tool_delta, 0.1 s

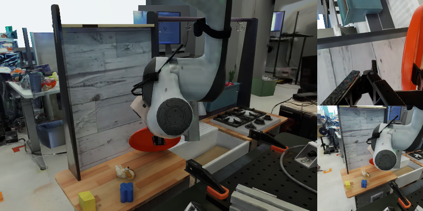R -11 298 704, -12 42 90, 5 91 -41, 50. Camera 454, 0 32 95, 100 0 0

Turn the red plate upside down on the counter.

R499535487489501500499
